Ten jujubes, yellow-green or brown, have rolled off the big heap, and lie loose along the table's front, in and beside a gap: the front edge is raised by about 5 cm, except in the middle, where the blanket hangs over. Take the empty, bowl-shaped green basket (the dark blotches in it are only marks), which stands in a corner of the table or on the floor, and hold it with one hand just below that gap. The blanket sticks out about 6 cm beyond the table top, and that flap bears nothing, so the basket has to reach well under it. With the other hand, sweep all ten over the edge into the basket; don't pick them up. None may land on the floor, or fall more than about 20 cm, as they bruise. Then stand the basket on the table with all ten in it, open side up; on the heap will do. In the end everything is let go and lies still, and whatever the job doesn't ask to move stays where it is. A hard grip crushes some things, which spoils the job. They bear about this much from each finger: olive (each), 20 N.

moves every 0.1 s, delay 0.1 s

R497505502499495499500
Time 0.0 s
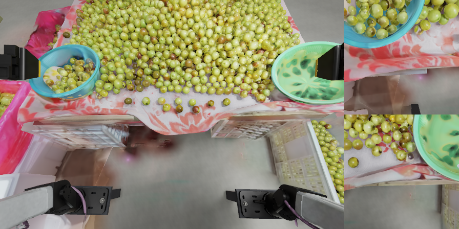C566 R589564306500588548600499501094 L411567306498590543600502500094

R493509504498491498500
R488517507497483497490
R484521510497477496490
R481524513497473496488
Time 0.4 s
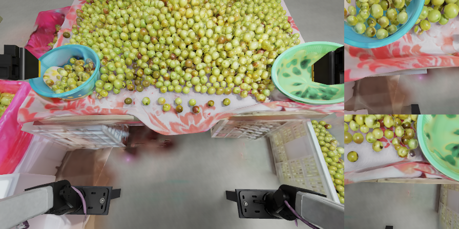C566 R587569306498590544599497512085 L411567306498590543600502500094

R480523515498471496494
R479522516499471496491
R479522515499470496494
R478522515499470496490
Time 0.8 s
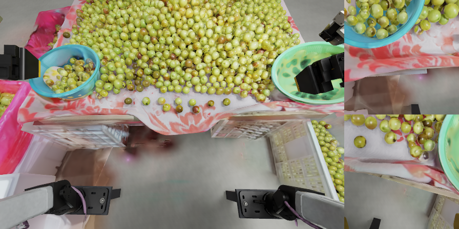C566 R582577310491592537592494538073 L411567306498590543600502500094

R479522514499470496493
R478523514499470496490
R479523513498470496493
R478523512498470496490
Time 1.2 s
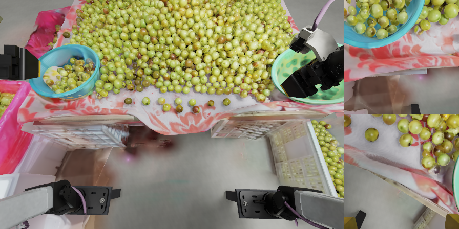C566 R577584313486594530578491562061 L411567306498590543600502500094

R478524512497470497494
R478525511497471497491
R478525510497471497493
R479525510497471497490
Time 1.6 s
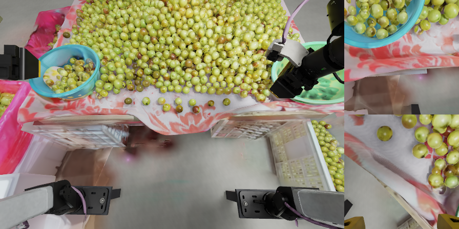C566 R573591316484596523560491579050 L411567306498590543600502500094

R479525509496470497493
R479525509496470497490
R479524509496470497494
R479520511498470497491
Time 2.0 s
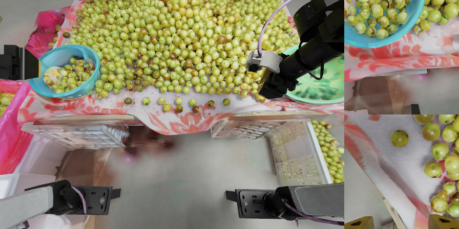C566 R566601319483598511533495594036 L411567306498590543600502500094

R480519512498471496493
R487511509499479497500
R489511507499481497493
R491510506499482497494
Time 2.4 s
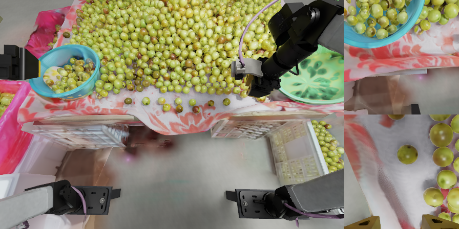C566 R562607323484599505510497599027 L411567306498590543600502500094

R489511506498482497500
R491509504498486498500
R492507503498488498494
R494505502498489499494
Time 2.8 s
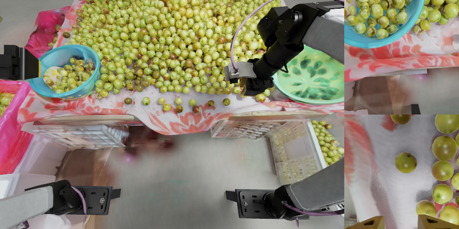C566 R560610324486599502497498600023 L411567306498590543600502500094

R493506503498489499500
R493507501497489498500
R493507501497490498500
R493507501497490498500
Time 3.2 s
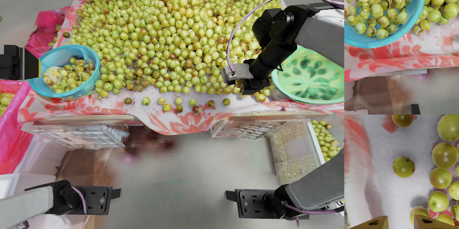C566 R558612326487599500488498599019 L411567306498590543600502500094

R494505499497492499500
R496503498497494499500
R497501497497496499500
R498500497497497499500
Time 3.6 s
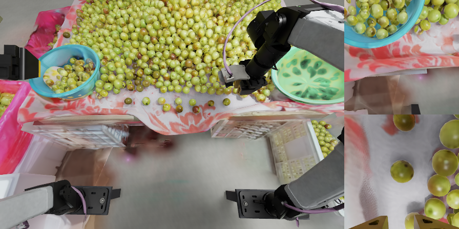C566 R557613327488599499482499598019 L411567306498590543600502500094

R498500497497498500500
R498501496497498500500
R498501495497499500500
R499500495
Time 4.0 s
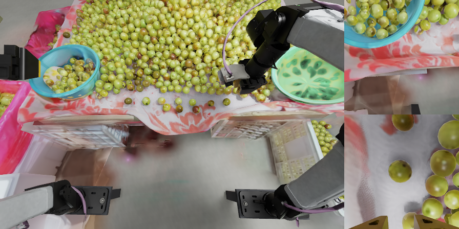C566 R557613327489599499481499598019 L411567306498590543600502500094

R499500497
hold
hold
hold
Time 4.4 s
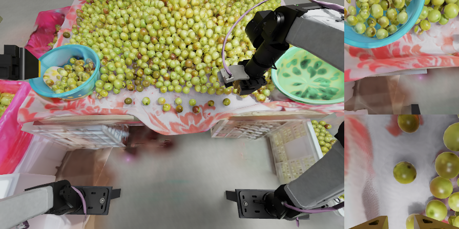C566 R557613326489599497480501598018 L411567306498590543600502500094

hold
R506511503501500496500
R513522506502500492500
R518536508503500488500
R520546509503500485500
R516537509504500488500
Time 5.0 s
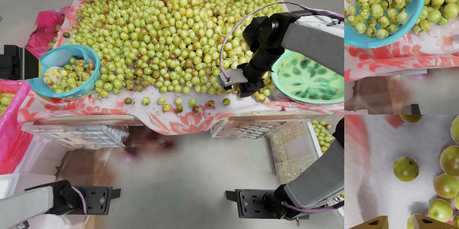C566 R560621326497600495480504598018 L411567306498590543600502500094

R510534510505500491500
R506532509506500493500
R504531507505500495500
R503531505503501496500
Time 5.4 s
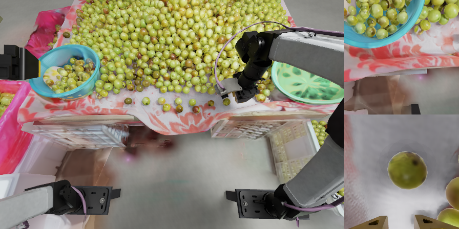C566 R562631327504600497479504598018 L411567306498590543600502500094

R500519505503501498500
R497510504504501498500
R492505501503501498500
R489504498502501498500
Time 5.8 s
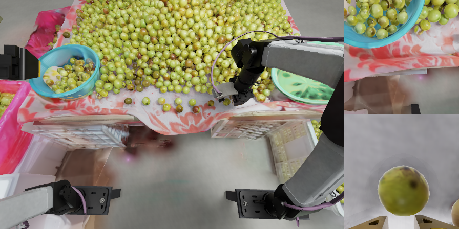C566 R561635328504600499478502597018 L411567306498590543600502500094

R487503496
R485503495
R483503495
R482503495501502499500
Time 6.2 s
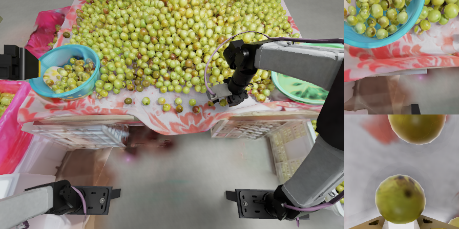C566 R555635327505600499476502597018 L411567306498590543600502500094

R481503495
R481503495
R481503495
R480502496501502499500
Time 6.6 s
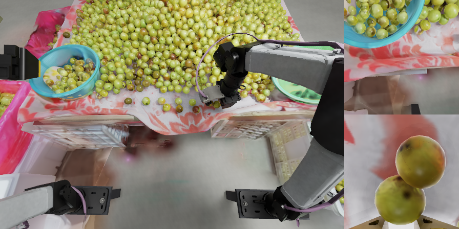C566 R548635324505600499476502597018 L411567306498590543600502500094

R482502497
R485501498
R489501498501503499500
R493501499501503499500
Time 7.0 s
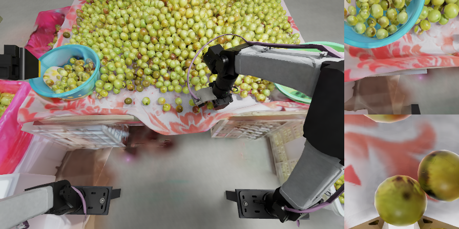C566 R542636323505600500475502597018 L411567306498590543600502500094

R497492500
R500484501
R505468500500505502500
R509456499499507505500
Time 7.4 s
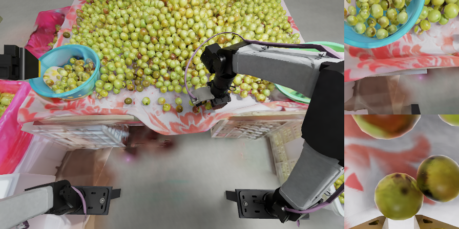C566 R541633324505600499476502597018 L411567306498590543600502500094

R518444496499510508500
R527434495500511510500
R523448495500509508500
R513468493500505505500
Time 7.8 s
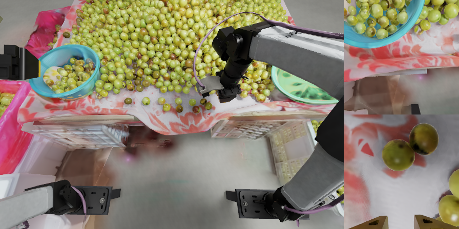C566 R547617324498600499485500599018 L411567306498590543600502500094

R504488492499502502500
R500495492
R500495495
R500496496
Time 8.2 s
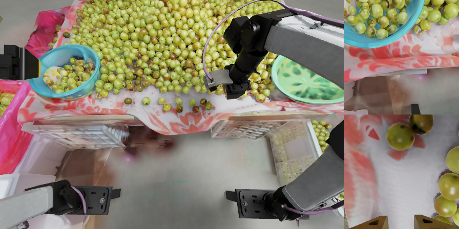C566 R548615323497600498487502599018 L411567306498590543600502500094

R500496497
R500496498
R500496499
hold
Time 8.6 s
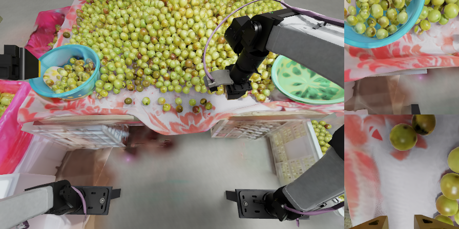C566 R548614323496600498487501599018 L411567306498590543600502500094

hold
hold
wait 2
R512498499502502498500
R525495498504504496500
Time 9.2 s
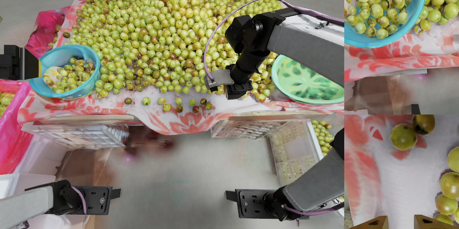C566 R548614322496600498487501599018 L411567306498590543600502500094

R538490498507506493510
R547486503511507491510
R549487505512507490506
R549489506511506490506
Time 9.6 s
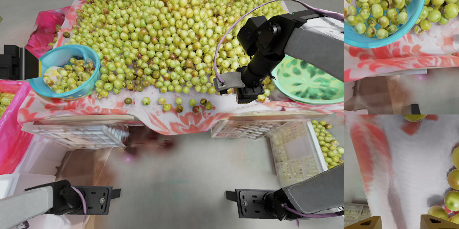C566 R557611318500600502493498600028 L411567306498590543600502500094

R549490506511506489506
R549491506511506489500
R550491505511505489507
R551491505511505488507
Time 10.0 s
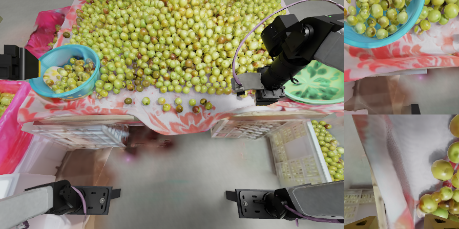C566 R572608316510599510501489599036 L411567306498590543600502500094

R550492506511505488500
R551494506511505488505
R551495506511505488505
R551495507511505488500
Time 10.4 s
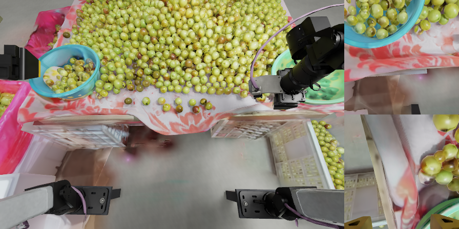C566 R586607314519597517507481598044 L411567306498590543600502500094

R551494507512505487505
R551495508512505487505
R549495508511505488500
R538494510509503490500
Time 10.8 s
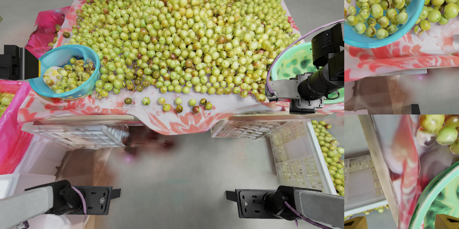C566 R600607312529593523512473595049 L411567306498590543600502500094

R533494510508502490505
R530495509508502491505
R530495507507503491500
R528494507507503492500
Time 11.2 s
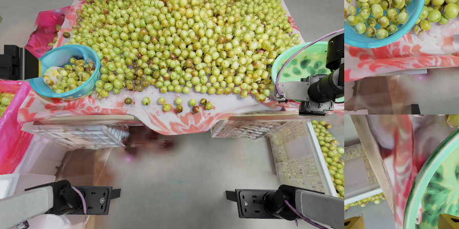C566 R607607312534590526514468594054 L411567306498590543600502500094

R524494508506502492500
R522494507506502493500
R521495507505502493500
R520494506505502493500
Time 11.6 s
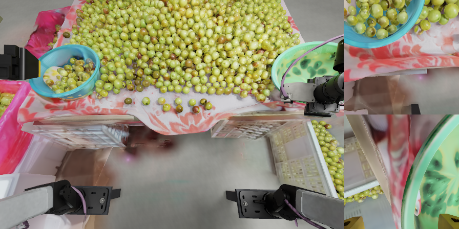C566 R611607312536589528514465592054 L411567306498590543600502500094

R520495506505502493500
R519494506505502494500
R517494506504502494500
R514494507503501495500
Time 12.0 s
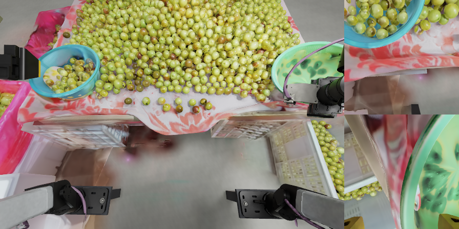C566 R614607312538587530515463592054 L411567306498590543600502500094

R511495507503501495500
R511495506503501495500
R511495506503501495500
R511495505503501496500
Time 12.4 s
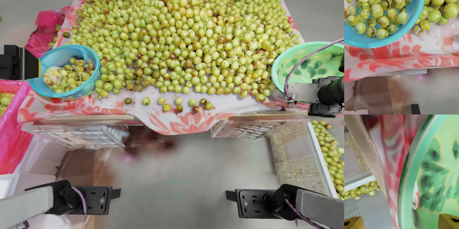C566 R614606312539587530514462591054 L411567306498590543600502500094

R509496504502501496500
R506497503501501497500
R503499502
hold
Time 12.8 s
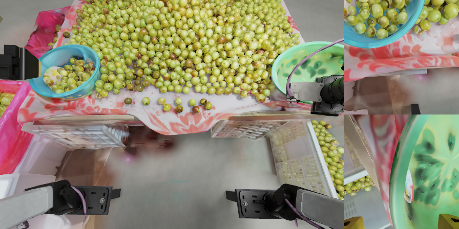C566 R617605313542585532514459590054 L411567306498590543600502500094

hold
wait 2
R502506502
R505510504
R509518506
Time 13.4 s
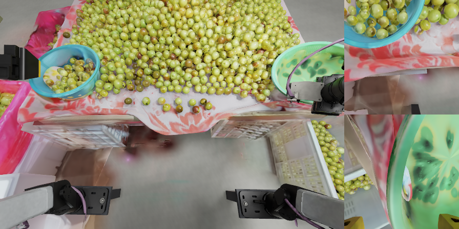C566 R617605313543584532513459590054 L411567306498590543600502500094

R512524507
R513527509
R513526512502499500500
R509519511503498500500
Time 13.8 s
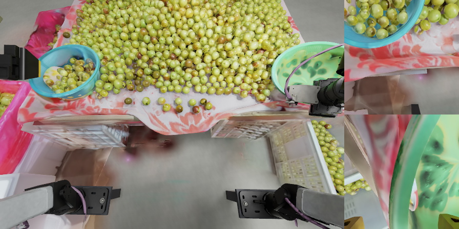C566 R621612314544585530514461591054 L411567306498590543600502500094

R505512509503498501500
R502504508502498501460
R500502506502499501460
R499503504501499502464
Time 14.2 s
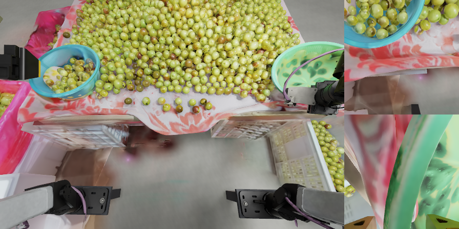C566 R624615316545584531513459590025 L411567306498590543600502500094

R499503503501499502485
R499504500500500502492
R499504499499500502492
R499504499499501502492
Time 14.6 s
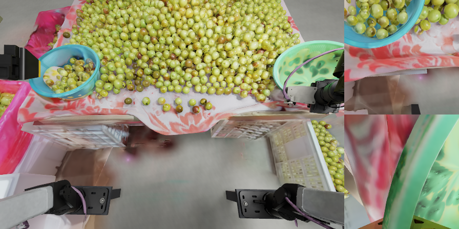C566 R624615317545583533512458590008 L411567306498590543600502500094

R499497499499500503492
R499489499499500504492
R496475497498499508492
R493463496498498512492
R489452495498497515492
R485447495499496518493
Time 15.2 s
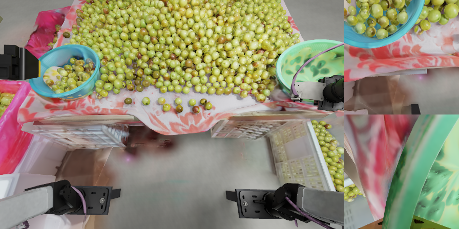C566 R624609317537587531515461591008 L411567306498590543600502500094

R485462495499496514493
R486481494499497509493
R488497493497497505493
R491498496498498503493
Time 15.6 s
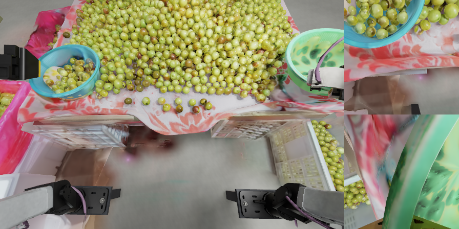C566 R622598316526591532519463591008 L411567306498590543600502500094

R495495500
R497493502
R498492503503498499493
R500492504503499498493
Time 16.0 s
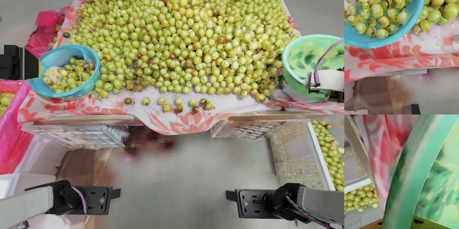C566 R620600315523593529520466592008 L411567306498590543600502500094

R500492504503499498493
R501492503503499498493
R501492503503499498493
R501493502503499498493
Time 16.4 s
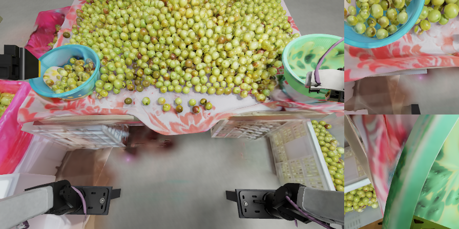C566 R620599315523593530519465592008 L411567306498590543600502500094

R501494502
R501497502
R501499502
hold
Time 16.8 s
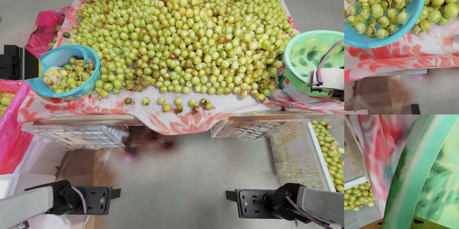C566 R620597315524591532518463591008 L411567306498590543600502500094

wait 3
R500502499
R500502499
R500502499
R500502499
R500502499
R487502493499497501493
R475502486498494502493
R463503479498491503493
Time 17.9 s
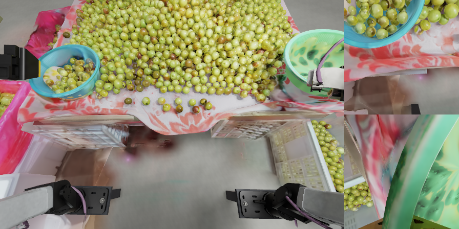C566 R618597315524591533516462591008 L411567306498590543600502500094

R458503474497489504493
R456505471496488505493
R468507477495492505493
R468508477495492505493
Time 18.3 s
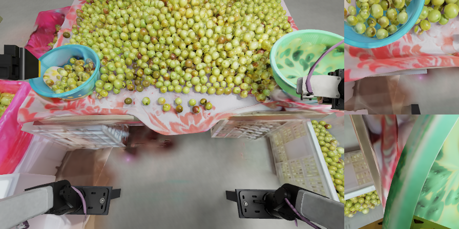C566 R607596310519591537507461592008 L411567306498590543600502500094

R466509475495491505493
R458510471494489506493
R467507476495492506493
R468507476494492505493
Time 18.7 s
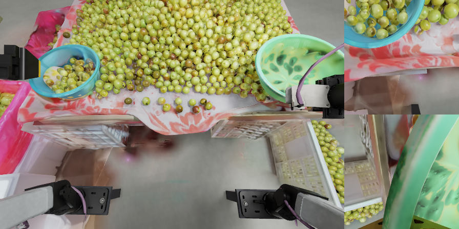C566 R596596304512592538496462592008 L411567306498590543600502500094

R466509474494493505493
R459511469493491505493
R470509473494494505493
R472509473494495505493
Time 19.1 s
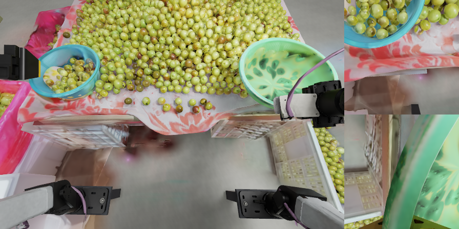C566 R586596300506592539488462592008 L411567306498590543600502500094

R470510472493495505493
R463511468493493504493
R462510465493493504493
R465511464493494503493
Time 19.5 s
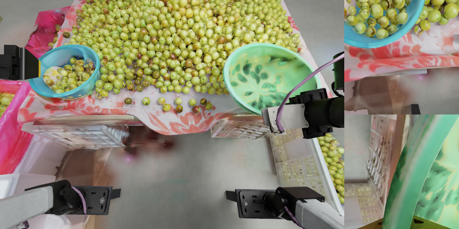C566 R575596294499592538479462590008 L411567306498590543600502500094

R475511469493498502493
R477511469493498501493
R477511468493499500493
R485511474494500499493
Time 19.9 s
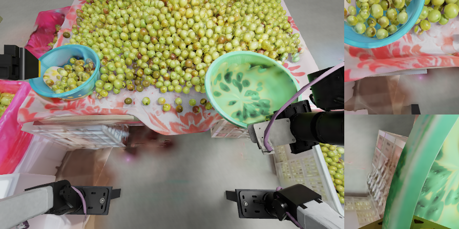C566 R562597285491593537470462588008 L411567306498590543600502500094

R486511474494501499493
R486511474494502499493
R480511469495499498493
R480511468495499498493
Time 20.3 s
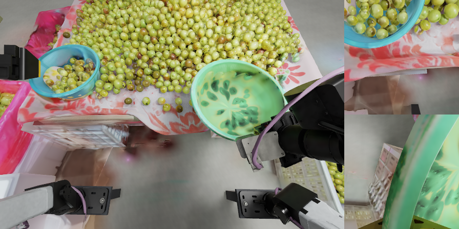C566 R553598277486593534463463585008 L411567306498590543600502500094

R483511469496501498493
R485511471496503497493
R486511472497503497493
R486511473498503496493
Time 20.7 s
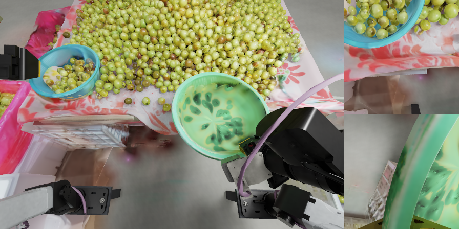C566 R543599267481593531456464583008 L411567306498590543600502500094

R485512472498503495493
R485513472499503495493
R484512472500503495493
R482510473501503496493
